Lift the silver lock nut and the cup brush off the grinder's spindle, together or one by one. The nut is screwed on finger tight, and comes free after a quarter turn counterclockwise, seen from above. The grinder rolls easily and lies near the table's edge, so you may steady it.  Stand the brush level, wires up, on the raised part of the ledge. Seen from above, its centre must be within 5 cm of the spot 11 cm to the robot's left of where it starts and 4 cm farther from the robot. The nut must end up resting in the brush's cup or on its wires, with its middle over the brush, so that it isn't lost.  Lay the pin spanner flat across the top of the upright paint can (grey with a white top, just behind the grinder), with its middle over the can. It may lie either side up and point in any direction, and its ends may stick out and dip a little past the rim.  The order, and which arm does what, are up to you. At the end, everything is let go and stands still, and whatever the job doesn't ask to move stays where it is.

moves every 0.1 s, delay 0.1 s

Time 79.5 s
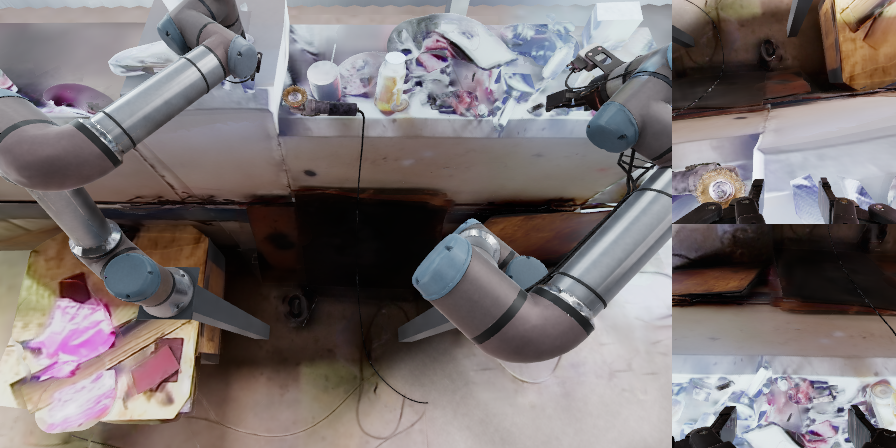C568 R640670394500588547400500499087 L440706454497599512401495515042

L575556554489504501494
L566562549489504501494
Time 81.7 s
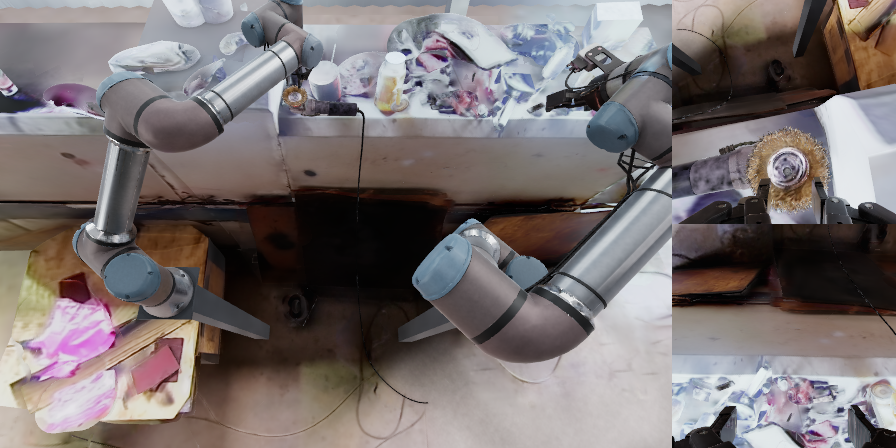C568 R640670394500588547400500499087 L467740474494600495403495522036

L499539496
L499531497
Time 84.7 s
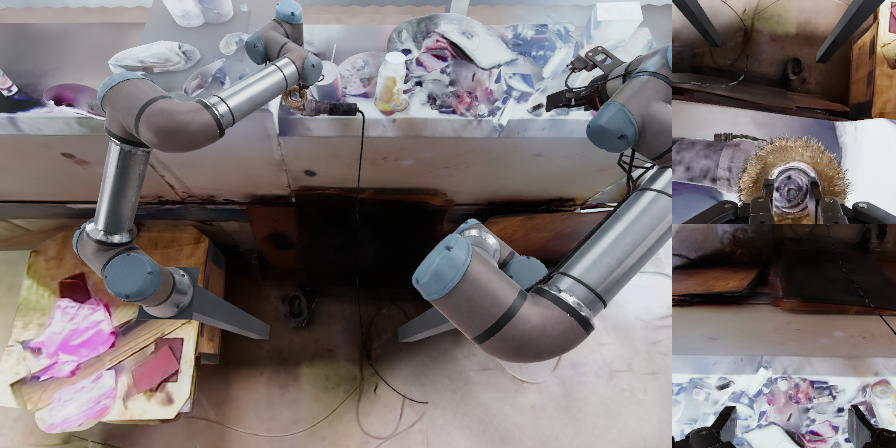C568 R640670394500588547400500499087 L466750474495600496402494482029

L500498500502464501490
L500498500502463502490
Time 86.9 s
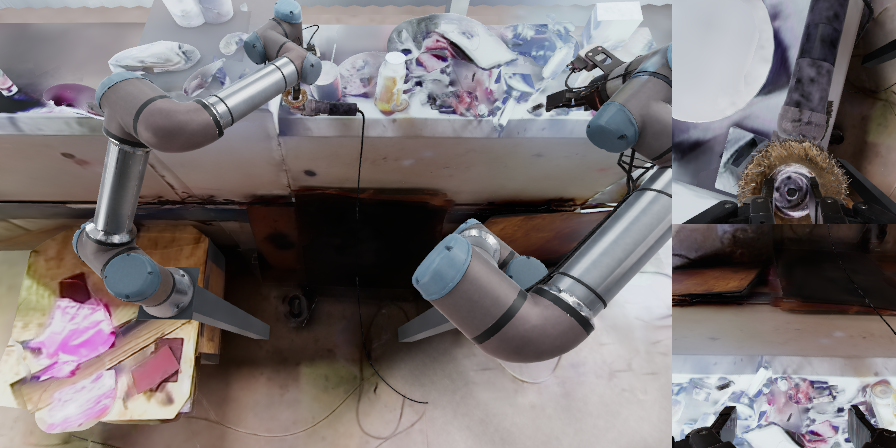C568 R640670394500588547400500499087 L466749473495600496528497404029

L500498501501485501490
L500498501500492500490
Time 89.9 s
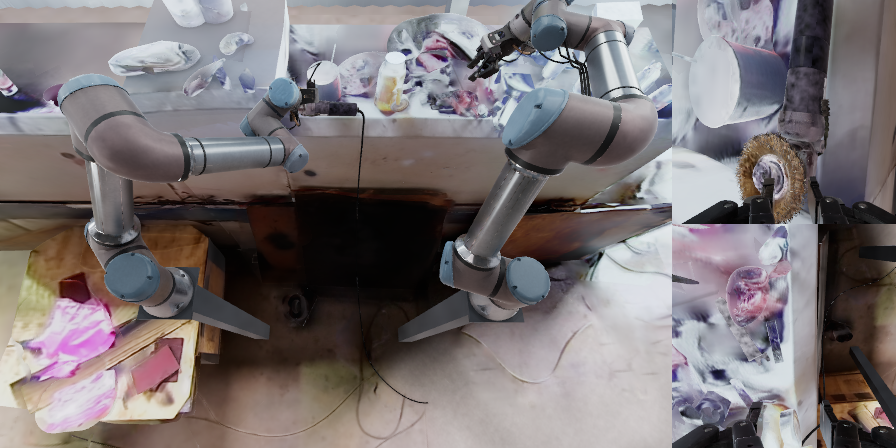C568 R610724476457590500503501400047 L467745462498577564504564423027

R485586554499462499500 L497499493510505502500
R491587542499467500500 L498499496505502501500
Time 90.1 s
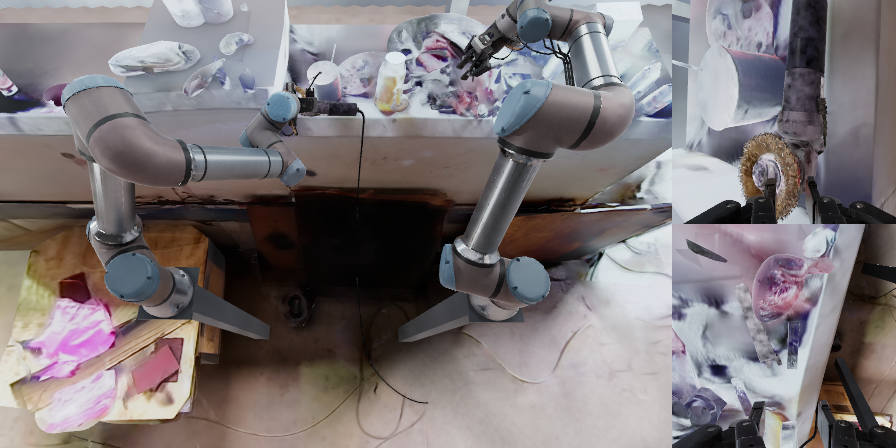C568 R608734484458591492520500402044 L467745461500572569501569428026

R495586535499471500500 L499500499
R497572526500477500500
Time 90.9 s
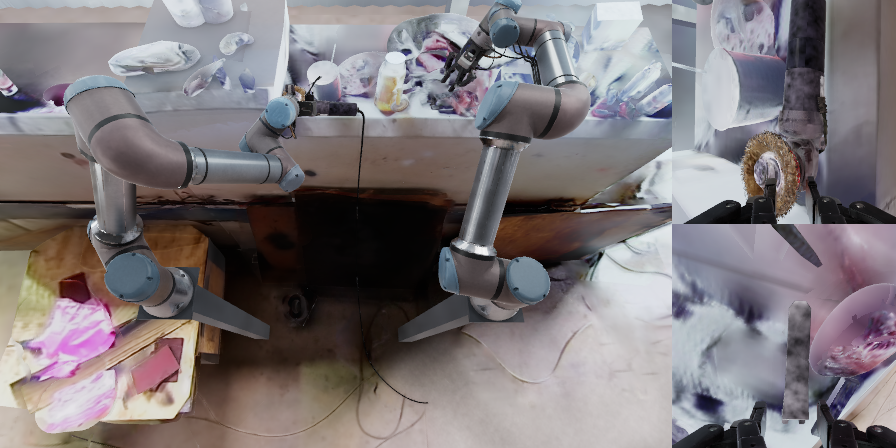C568 R606758494462591481547500412043 L466745460500571571500571429026

R500503500
hold
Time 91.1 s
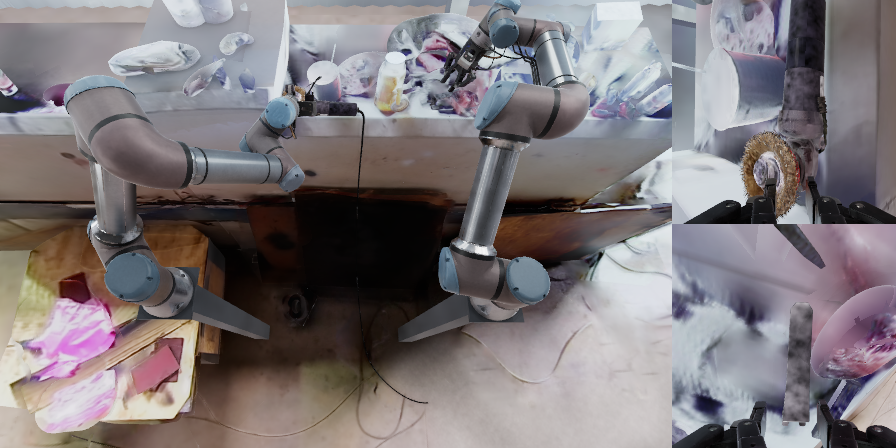C568 R607758494462591480547500412043 L466745460500571571500571429026

hold
hold
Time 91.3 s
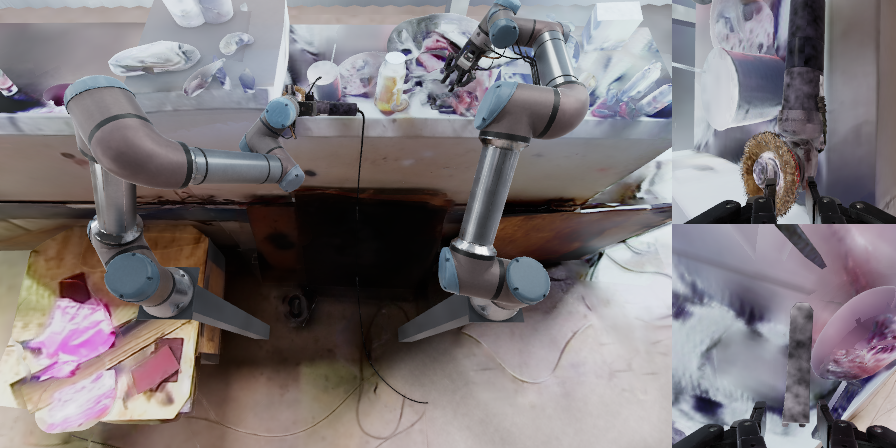C568 R606759494462591480547500412043 L466745460500571570500570429026

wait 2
R497505496 L500503503
R494511492500501500500 L499506506
R490520488 L499511511
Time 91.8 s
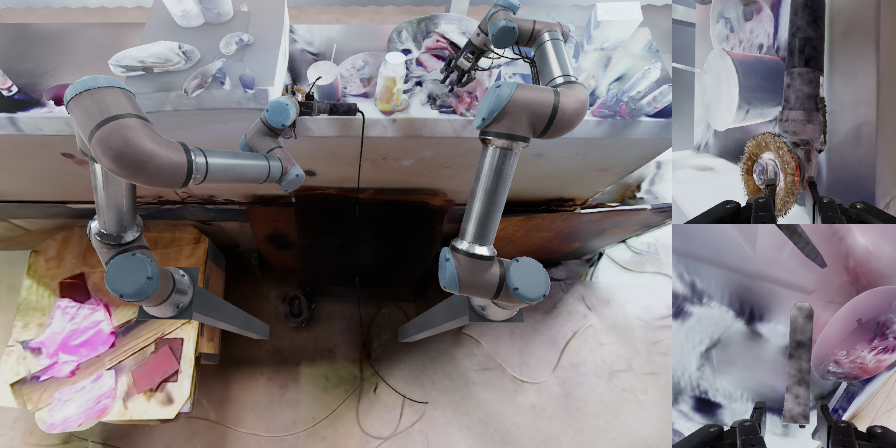C568 R606761493462590480547500412043 L466746461500571570500570429026

R487524486 L499515516
R487523488 L500515515
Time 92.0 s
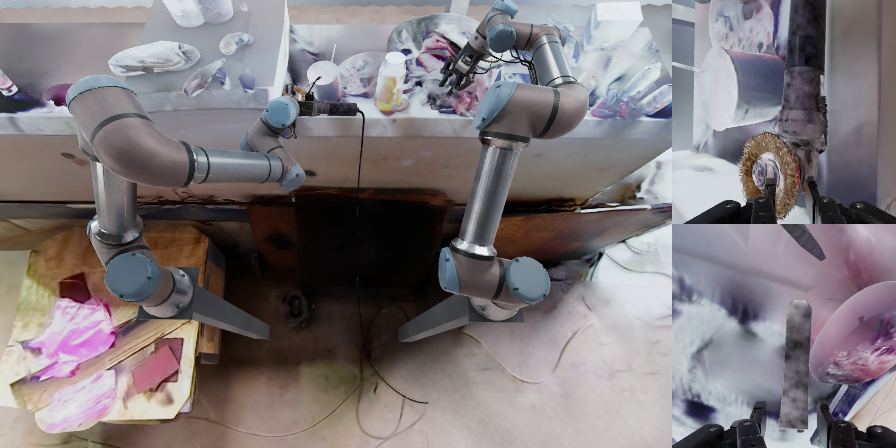C568 R605763492462591480547500412043 L466747462500571570500570429026

R488522490 L500514514
R491515493 L500510510
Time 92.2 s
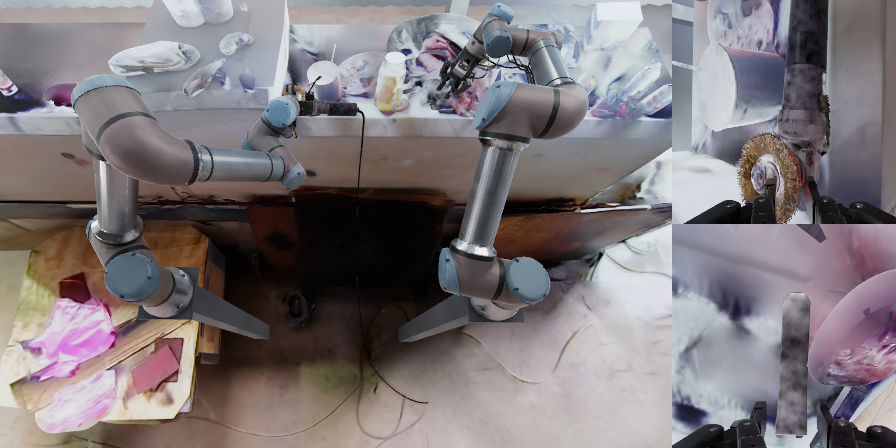C568 R603766490462591480547500412043 L466749464500571570500570429026

R494508496 L500506506
R497503498500501500460 L500504504500500500474
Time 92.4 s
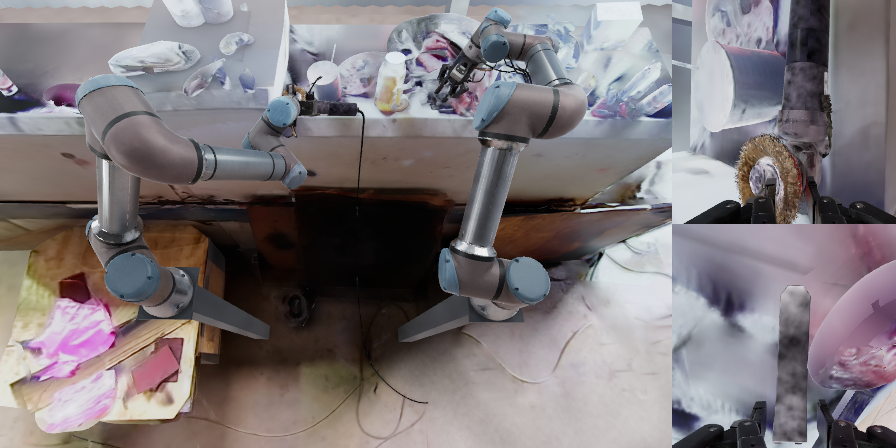C568 R602769489462591480547500412043 L466750465500571570500570429026

R498499500500501500460 L500502502500500500474
R499498500500501500460 L500501501500500500474
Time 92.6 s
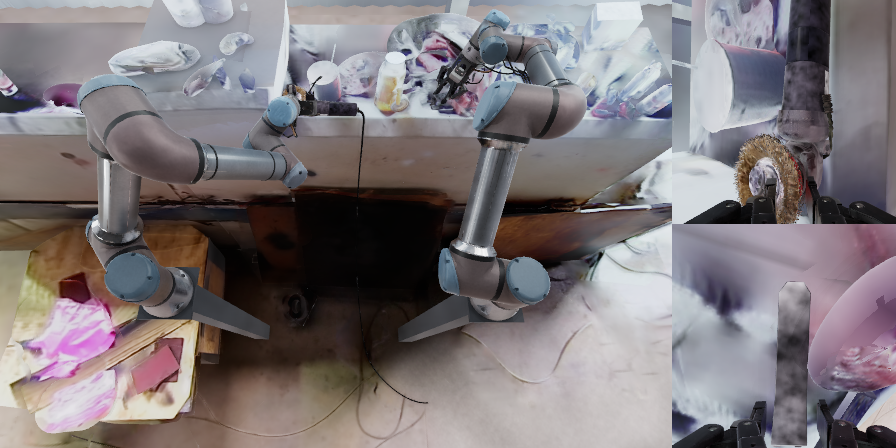C568 R602769489462590480546500411037 L466750465500571570500570429020

R499497501
R500497500500500500469 L499500500501501500486
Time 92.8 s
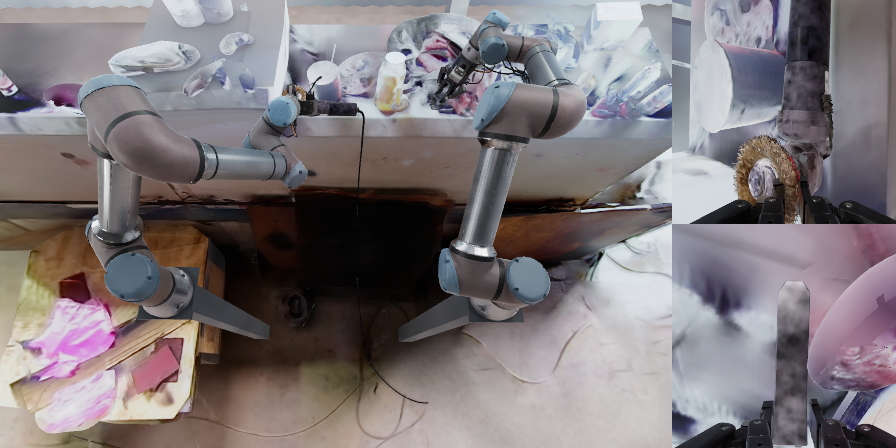C568 R602769489462590480546500411021 L466750465500571570500570429012

R500497500500500500479 L499500500501501500488
R500498500500500500479 L499500500500500500489
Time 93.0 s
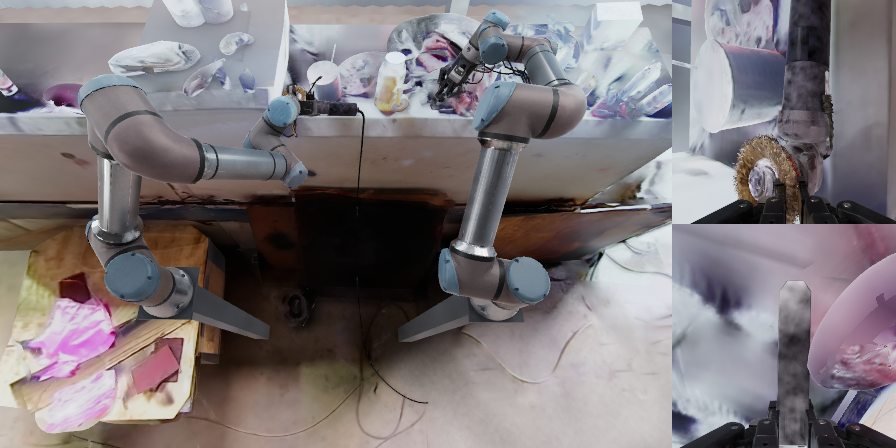C568 R602769489462590480546500411020 L466750465500571571500571429011

R500498500500500500479 L499500500500500500489
hold
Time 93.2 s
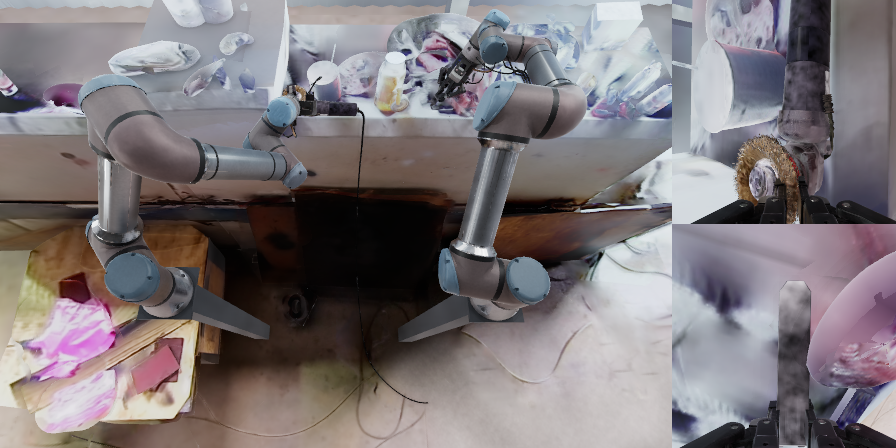C568 R602769489462590480546500411020 L466750465500571571500571429011

hold
hold
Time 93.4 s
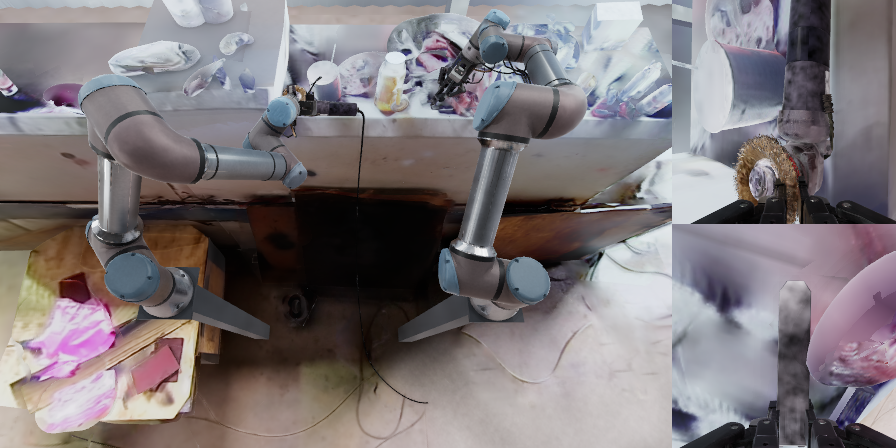C568 R602768489462590480546500411020 L466750465500571571500571429011

hold
R498494504 L500496500
R497488507 L500491500
R496470508 L501480501
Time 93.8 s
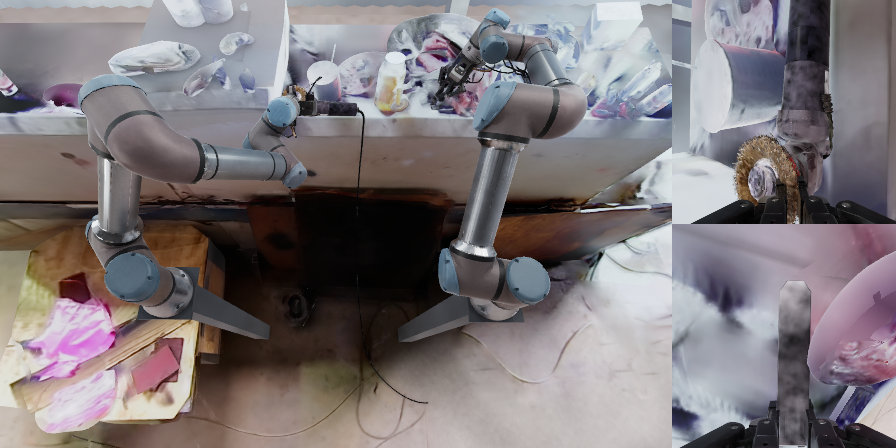C568 R602767490462591480546500411020 L466750465500571570500570429010

R496456508 L502470502
R496454506 L502466502
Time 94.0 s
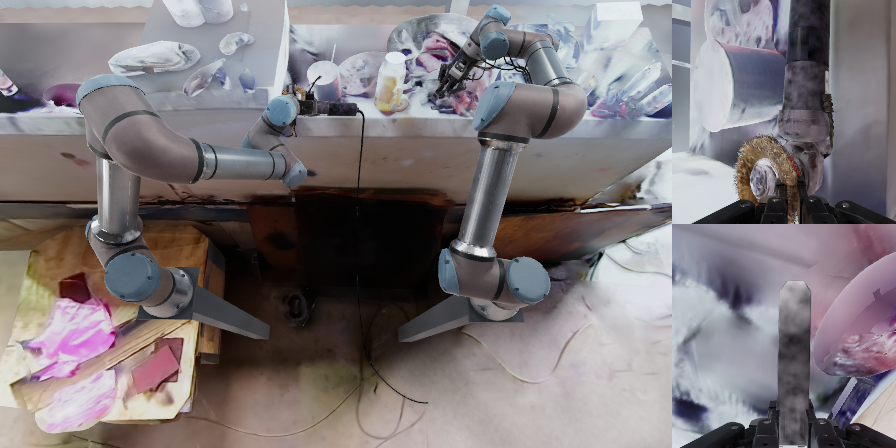C568 R601764491462591480546500411020 L466748465500571570500570429010

R497455505 L503467502
R498466504 L503475502
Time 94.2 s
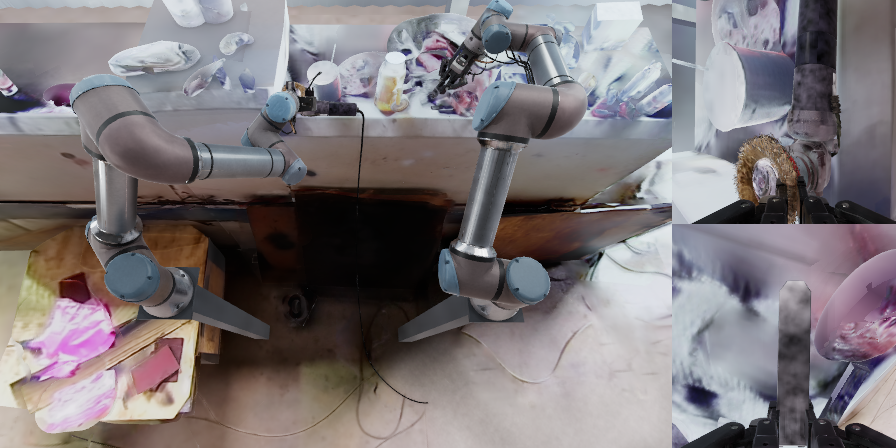C568 R601756492462590480546500411020 L466743466500571570500570429010

R498479502 L502483501
R499488501 L502489501
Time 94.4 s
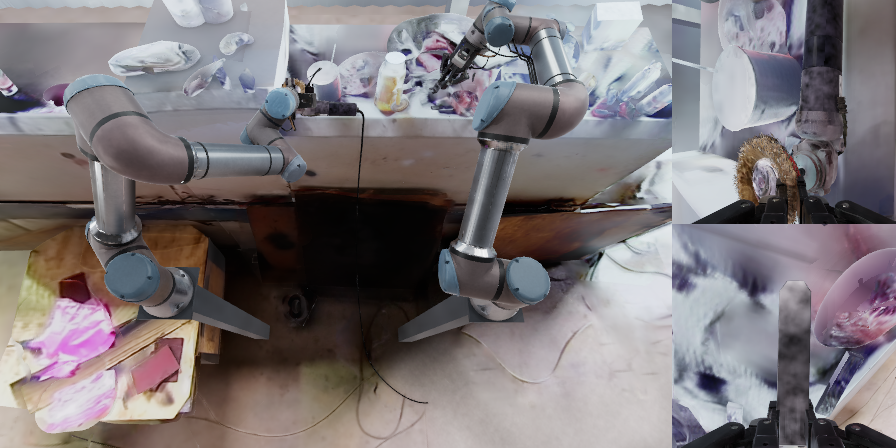C568 R601754492462590480546500411020 L466742466500571570500570429010

R499494501 L502493501
R500497500 L502496501
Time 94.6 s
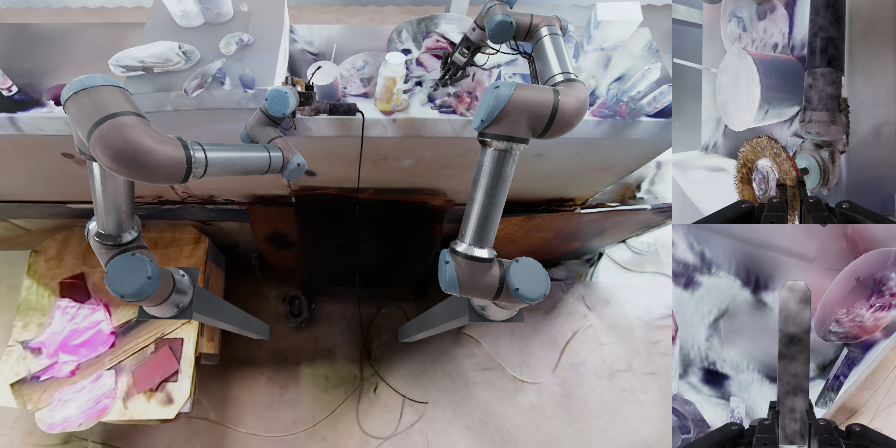C568 R600753492462590480546500411020 L466741466500571570500570429010

L501497501
L501497500
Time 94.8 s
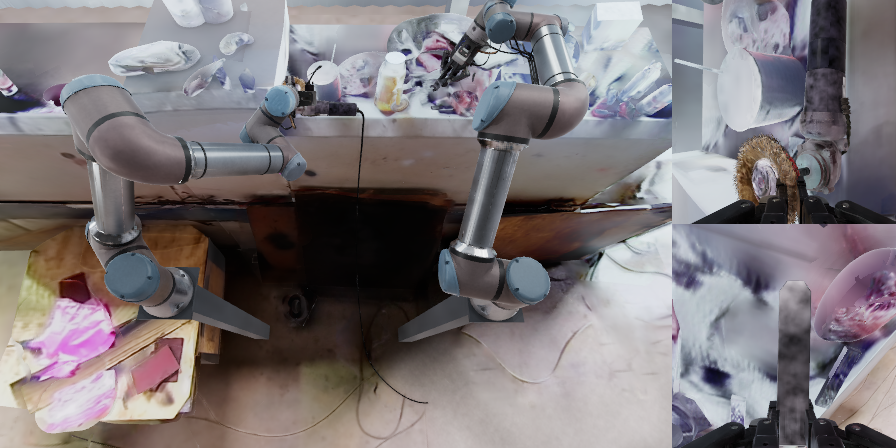C568 R600752492462590480546500411020 L466740466500571570500570429010

L501498500
hold
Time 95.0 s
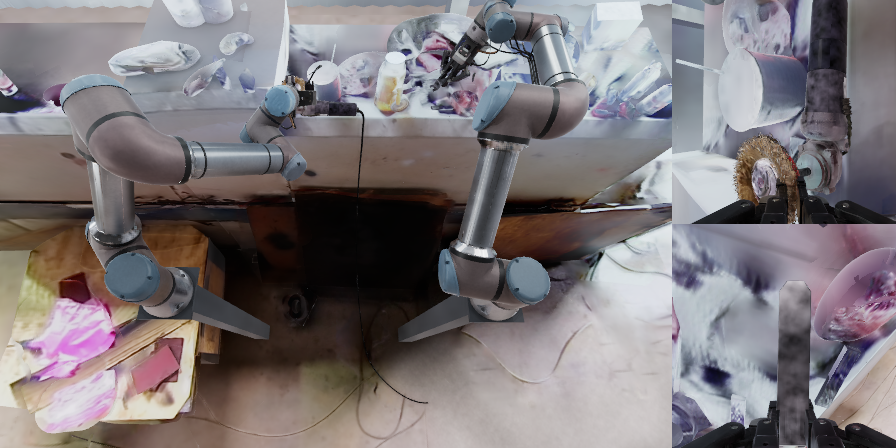C568 R600752492462590480546500411020 L466740466500571570500570429010

hold
hold
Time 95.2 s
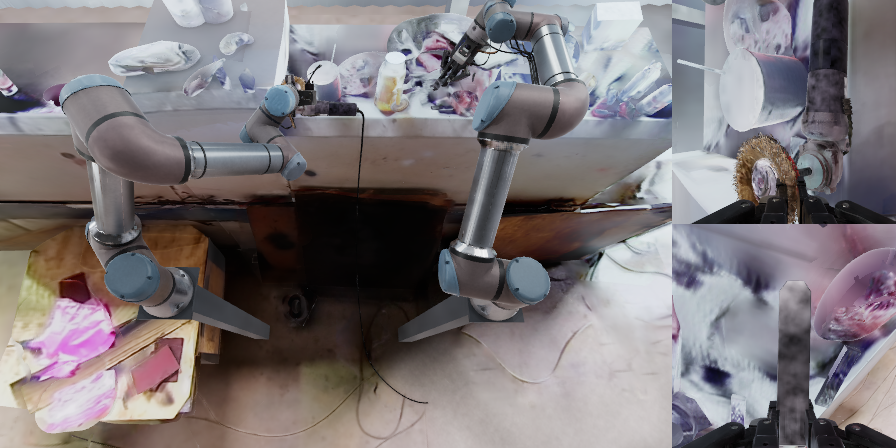C568 R600752492462590480546500411020 L467740466500571571500571429009

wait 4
R497494501500502500490 L500495500
R495487501501504500490 L500489500
R486467501501509499490 L500473501
R479450502501513499490 L501459502
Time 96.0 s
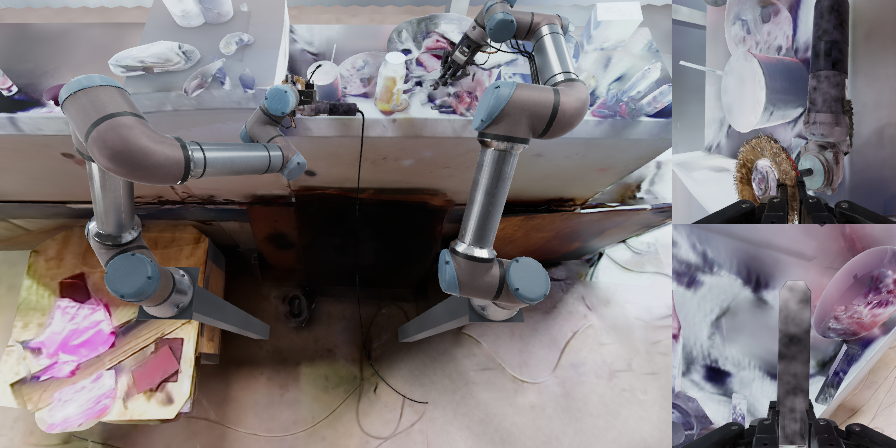C568 R600750492462591481544500410020 L467738466500571571500571429009

R468427503501519499490 L489453507
R461410503501524499490 L478451513501500499492
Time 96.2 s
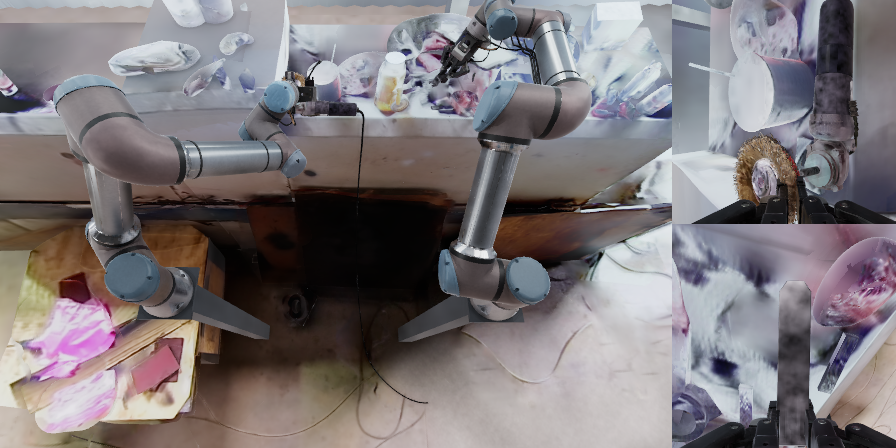C568 R597744492461591484538500408020 L467733466500571571500571429009

R447403504501531499490 L461463519502500498491
R435401505501537499490 L449476525502500497492
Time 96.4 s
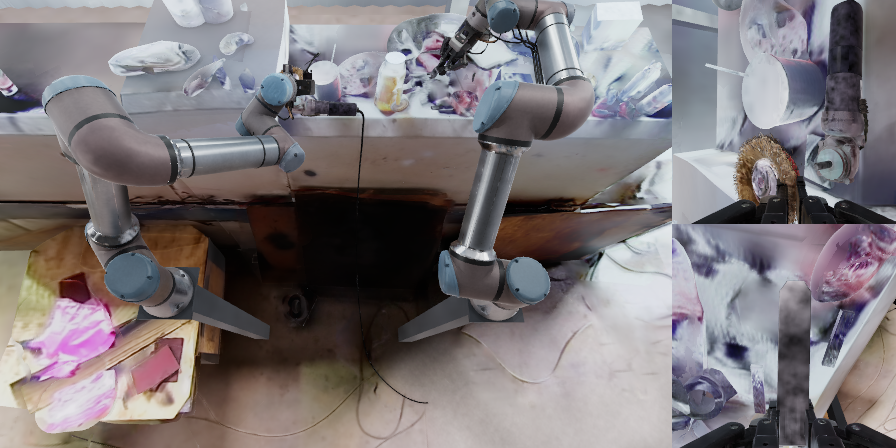C568 R590730493460591490525500403020 L463726469501570571500571430009

R417415506501543498490 L440486528502500497492
R403429508502548498490 L434494530502500497492
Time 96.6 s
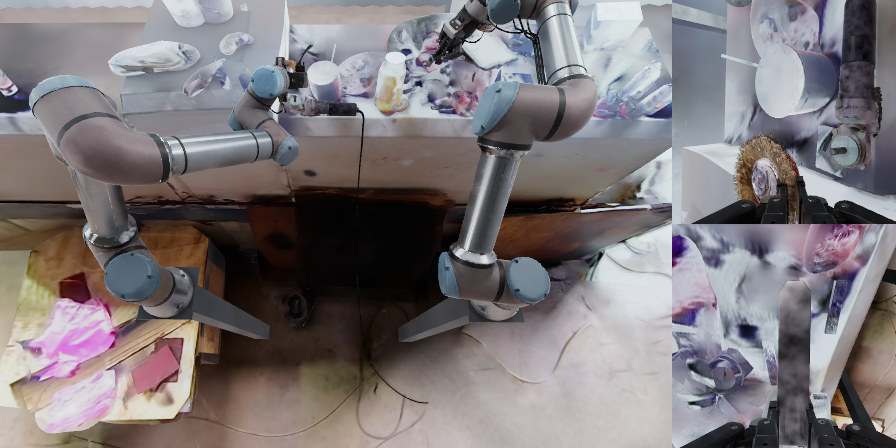C568 R584721494460592495513500401020 L458725471501570572501572430009

R391452508502551498490 L439503527502500497492
R383470508502553498490 L444510525502500497492
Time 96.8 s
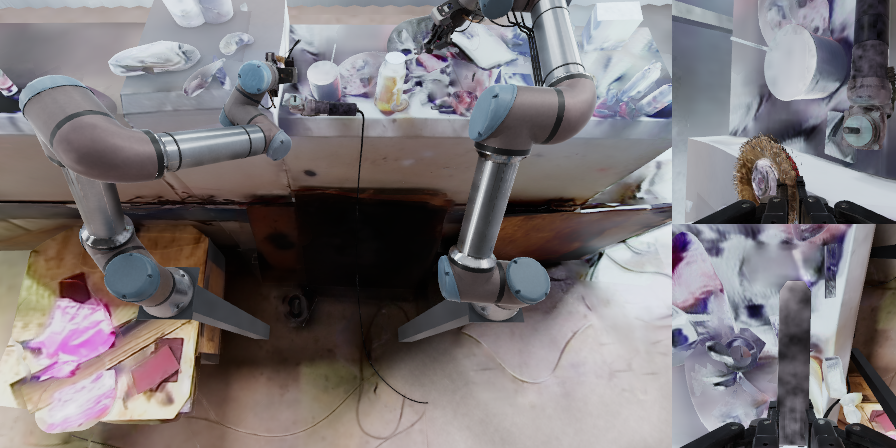C568 R569712495462592506487501401020 L448724475503569573502573431009

R379483508502554498490 L460518517
R376491508502555498490 L473526511
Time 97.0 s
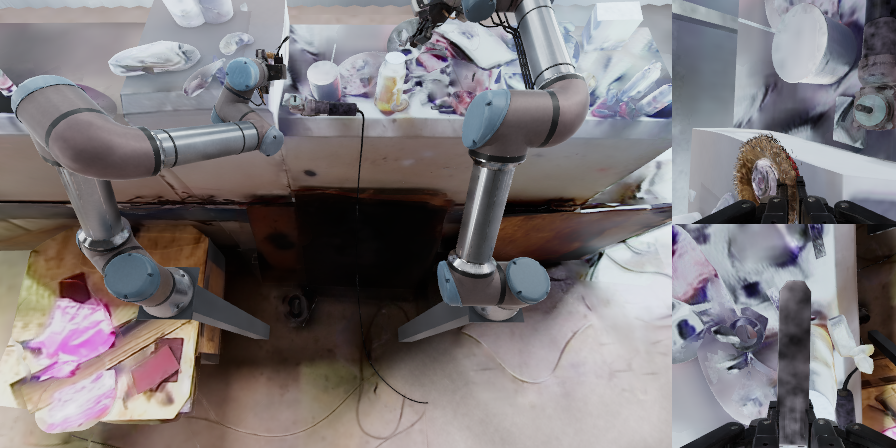C568 R554710496466593515465502406020 L443725478503568573503573432009

R377498508502554499490 L485525506
R379504508502552499490 L492523503
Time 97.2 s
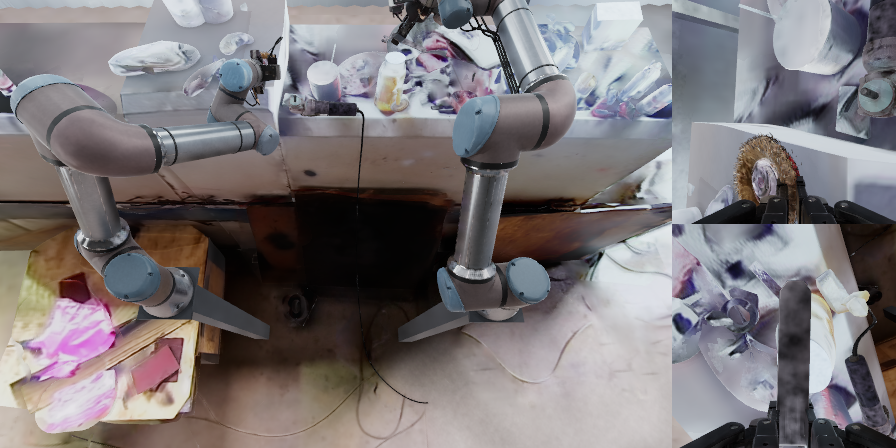C568 R543709497469593521450503414020 L441728479504568573503573432009

R385515508502546499490 L496517501
R391523508502540499490 L497511500
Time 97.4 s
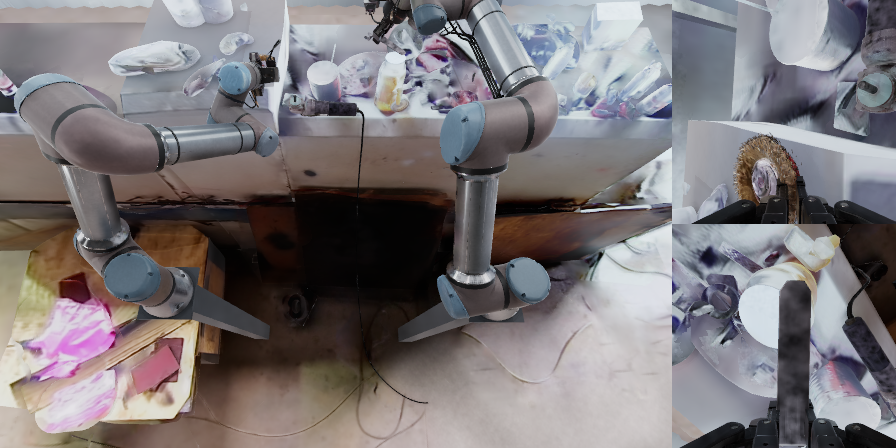C568 R529710498475593528433504426020 L440730479504568573503573432009

R401535506502532499490 L498507500
R409543506501526499490 L498505500
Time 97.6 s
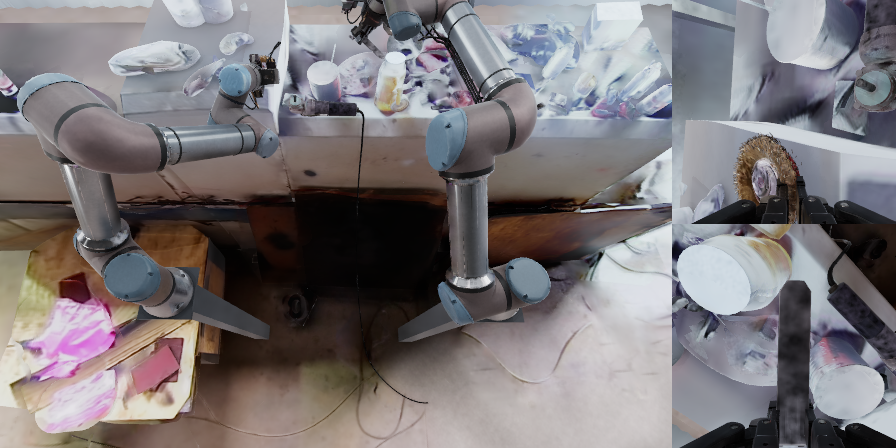C568 R516712499481593532422505438020 L440731479504568573503573432009

R418549505501520499490 L499504500500500500514
R425553504501516499490 L499503500500500500511
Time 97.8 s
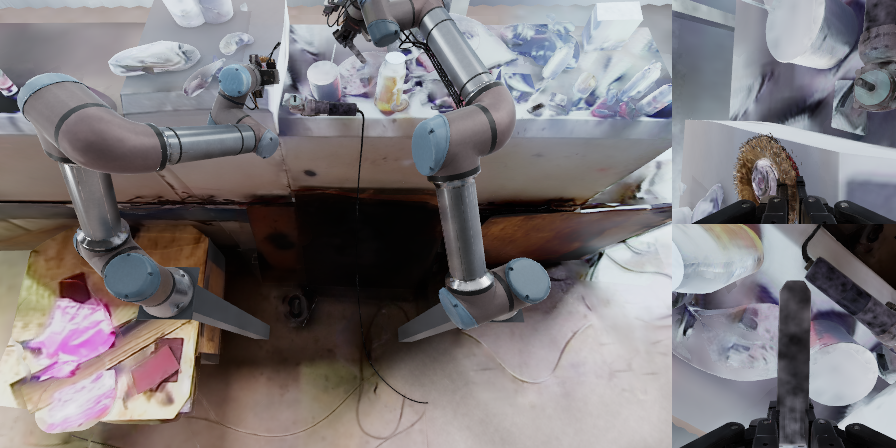C568 R506717500484593535416506446020 L440731479504568573503573432009

R440547503500512499490 L499503500500500500511
R452539502500509499490 L499502500500500500511
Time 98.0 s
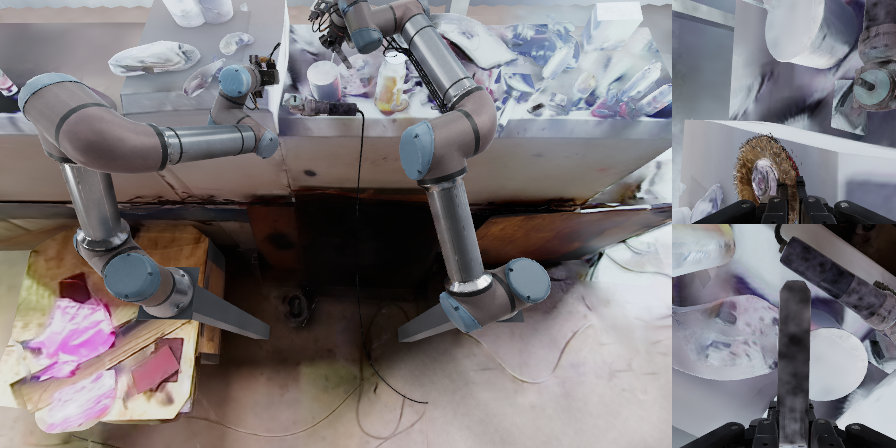C568 R497723501487592536413506452020 L440732479504568574503573432016

R469528501500506500490 L499496495
R481518500500504500490 L499491490
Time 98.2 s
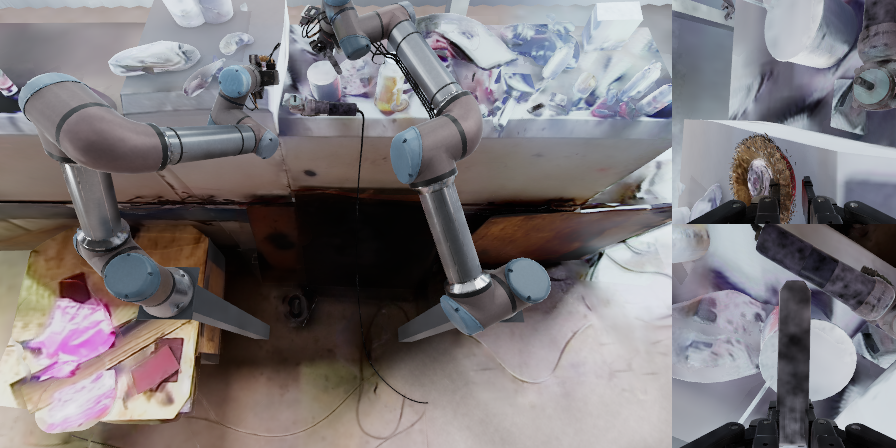C568 R492727501488592536411506455020 L440732479504568573503573432019

R490512500 L497479477500500500523
R495507500 L494467466500500500523
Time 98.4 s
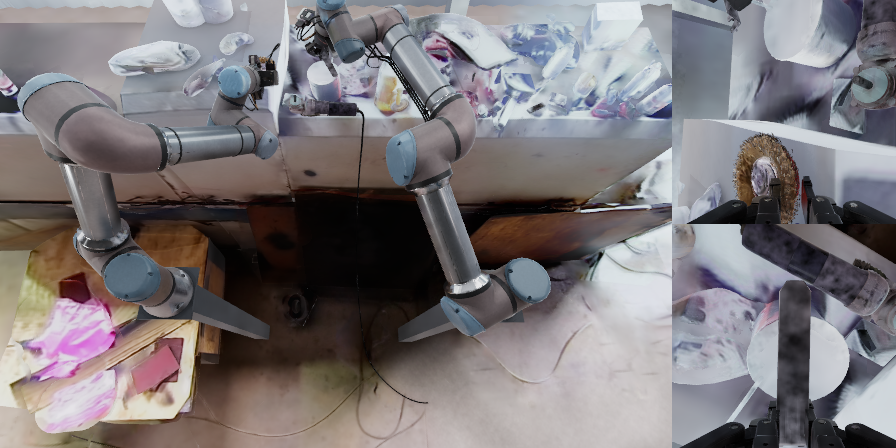C568 R490729501488592537410506456020 L440731478504568573503573432019

R497505500 L490457455500500500540
R498504500 L487450447500500500540
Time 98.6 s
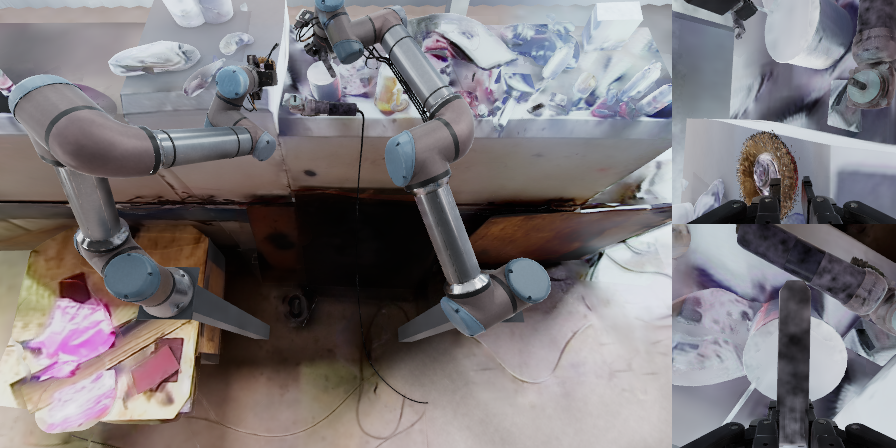C568 R490729501489592537410506457020 L439727473504568573503573432032

R499503500 L487454451500500500540
R500503500 L488461457500500500540
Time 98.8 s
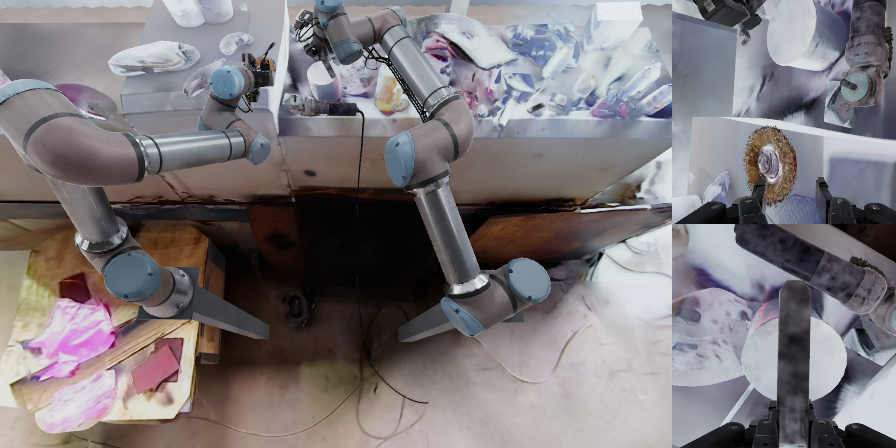C568 R489730501489592537410506457020 L437721467504568573503573432055

L492473471500500500533
L495483482500500500528
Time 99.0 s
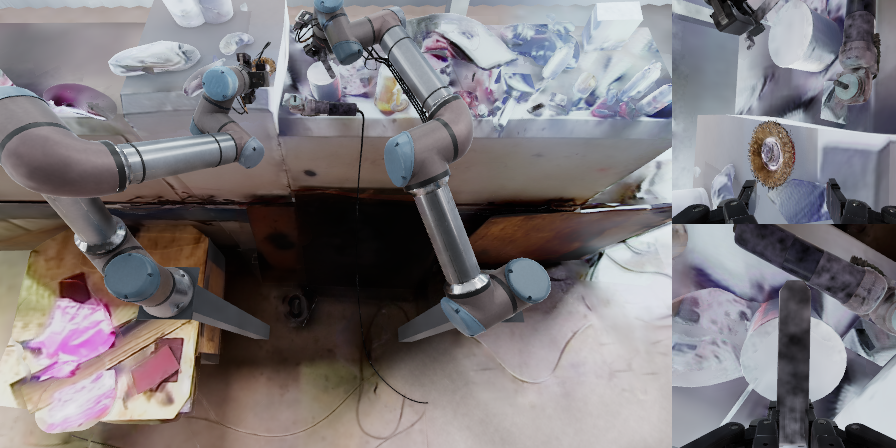C568 R489730501489592537410506457020 L436716462504568573503573432070

L498490490500500500517
L499494495500500500507
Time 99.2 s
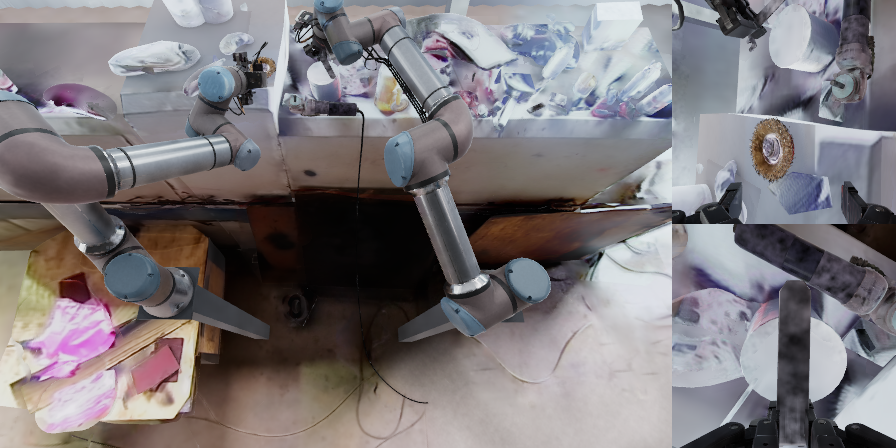C568 R489730501489592537410506457020 L435715461504568573503573432086

L500497497
L500498498
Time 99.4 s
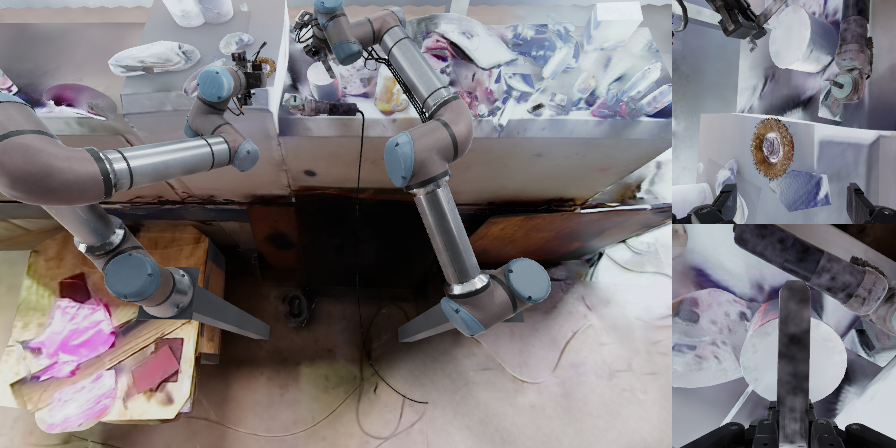C568 R489730501489592536410506457020 L435714460504568573503573432088

hold
R500498500
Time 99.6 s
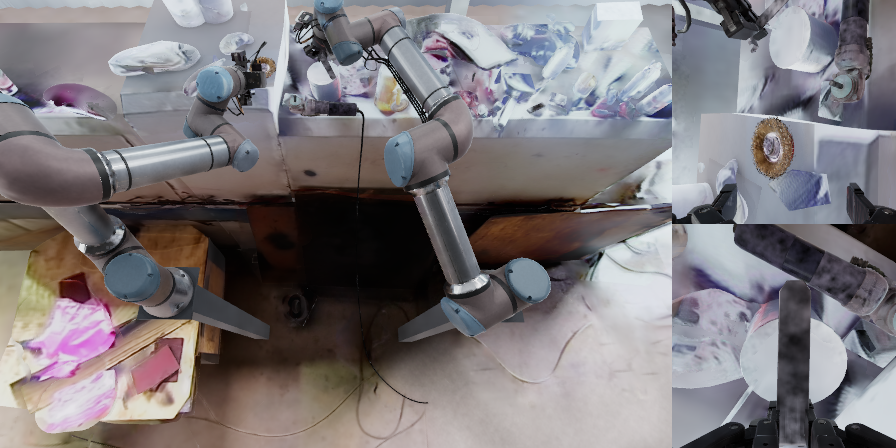C568 R489731501489593536410506457020 L435714460504568573503573432088

R500498500
R500498500
R500498500
R500498500
R500498500
R500504501
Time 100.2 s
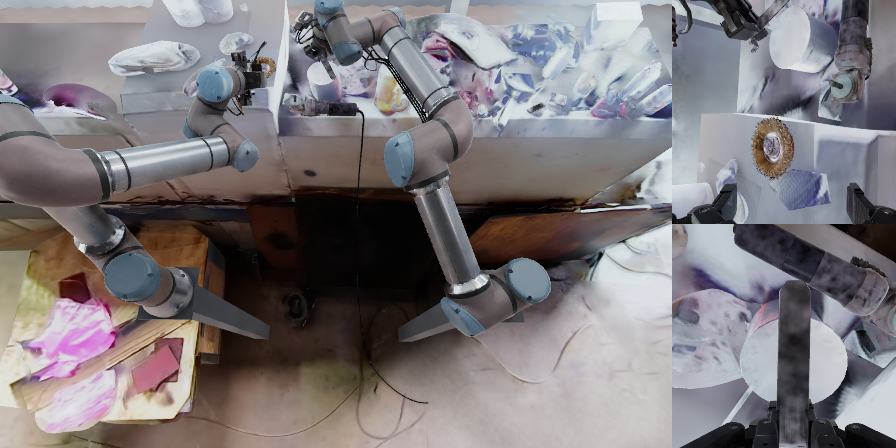C568 R489730501489592536410506457020 L435714460504568573503573432088

R499512502500500501490
R499520502
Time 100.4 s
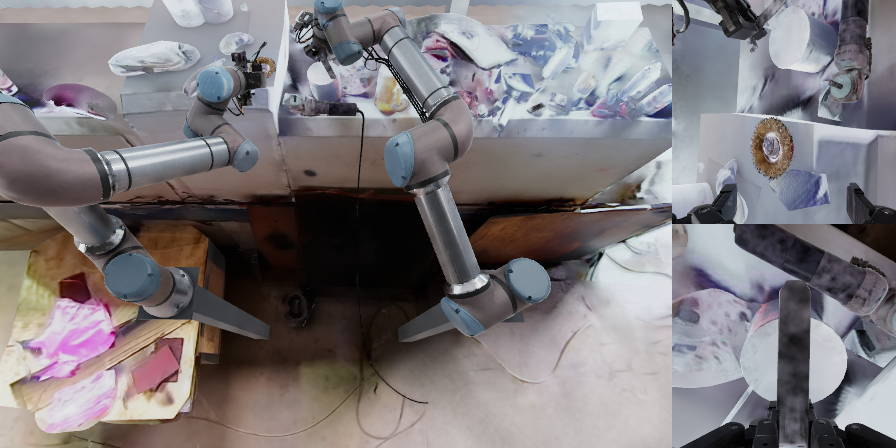C568 R489731501489592537410506457020 L435714460504568573503573432088

R499526502501500502490
R500526502
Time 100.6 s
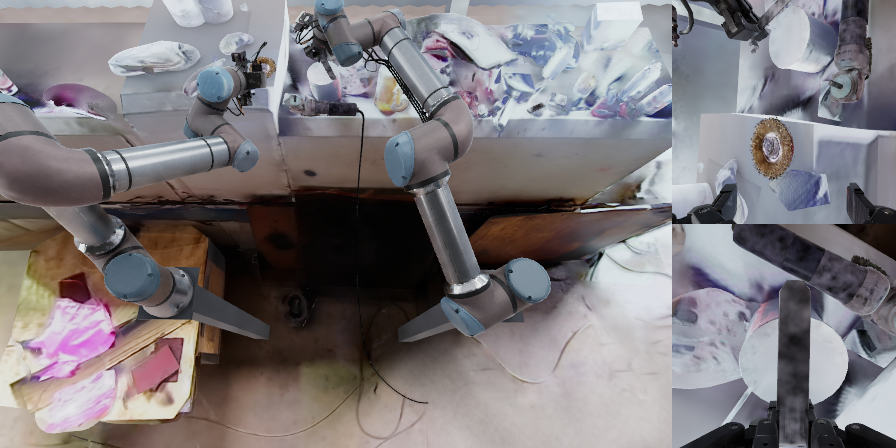C568 R489733501488592537410506457020 L435714460504568573503573432088

R500524501
R500515501
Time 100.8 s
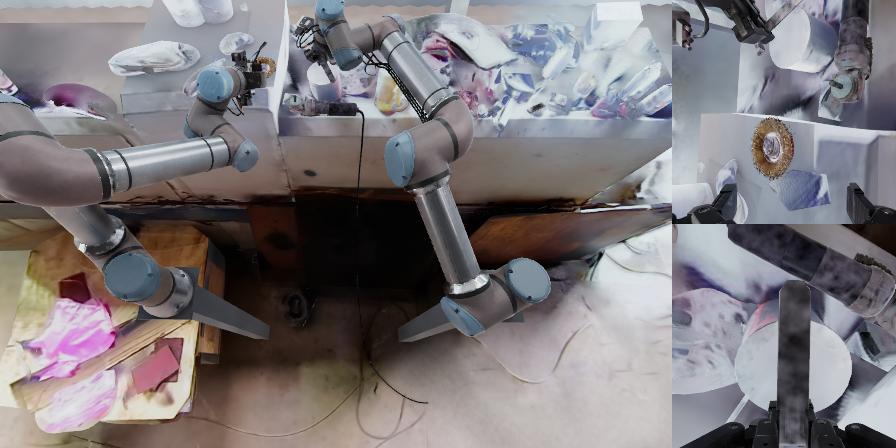C568 R489736501488592537410505457020 L435714460504568573503573432088

R500510500
R500506500
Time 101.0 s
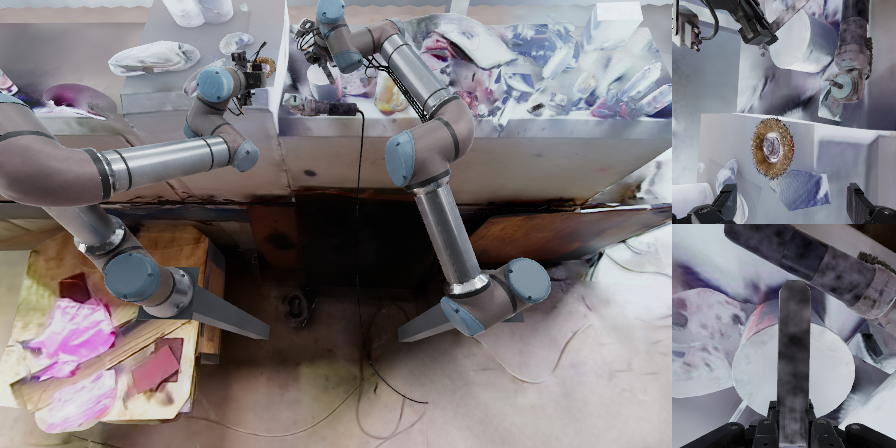C568 R489738501487592537410505457020 L435714460504568573503573432088

R500503500
hold
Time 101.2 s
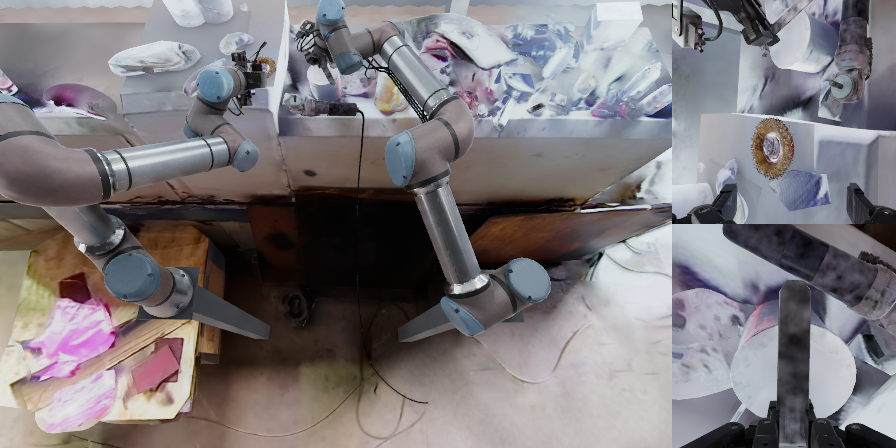C568 R489738502487592537410505457020 L435714460504568573503573432088

R500501500499500500521
R500501500499500500521
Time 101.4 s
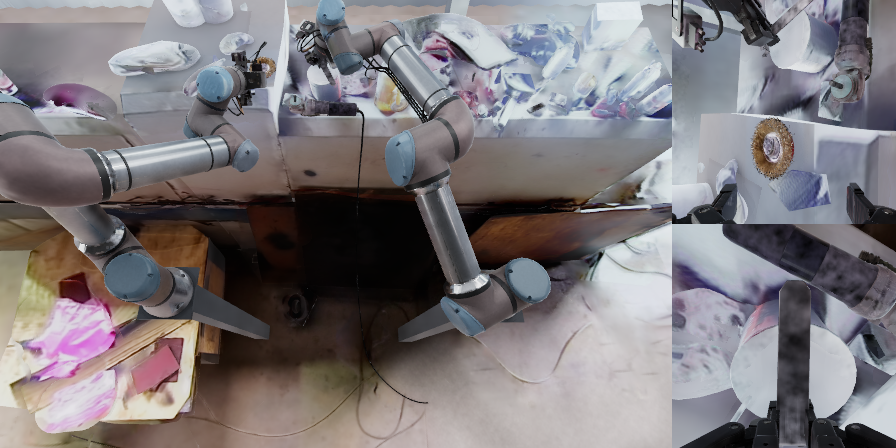C568 R489738502487592537410505457020 L435714460504568573503573432088

R500501500499500500521
R500502500500500500521
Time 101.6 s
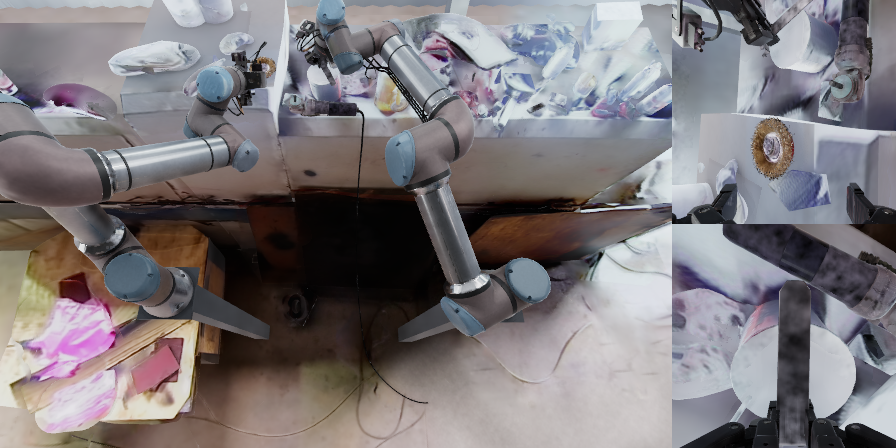C568 R489738501487592537410505457025 L435714460504568573503573432088

R500503500500500500516
R500504500
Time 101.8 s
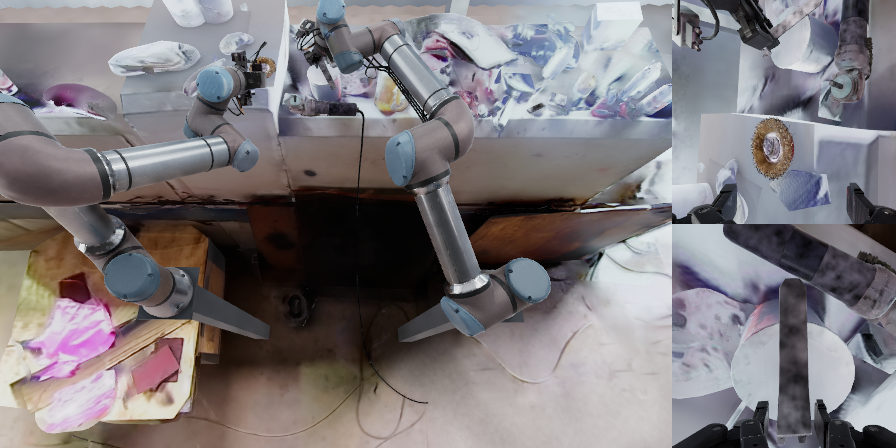C568 R489738502487592537410505457041 L435714460504568573503573432088

R500503500
R500502500
